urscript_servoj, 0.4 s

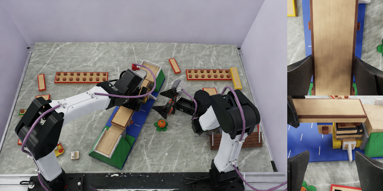R joints 14 108 24 76 -47 -5, 331 -93 89, 47 88 -9, 88 -47 -1, 78. L joints -46 100 70 -27 -11 -16, 317 24 103, 54 -27 -80, -43 -90 1, 64. Camera -189 9 974, 52 -4 -85, -2 -100 3
servoj([0.2530, 1.8931, 0.4214, 1.3197, -0.8234, -0.0858]) # right
rq_move(27) # right
servoj([-0.8060, 1.7405, 1.2190, -0.4720, -0.1952, -0.2844]) # left
rq_move(68) # left

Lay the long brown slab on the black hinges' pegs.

servoj([-0.8006, 1.7560, 1.2083, -0.4299, -0.2143, -0.2835]) # left
rq_move(187) # left
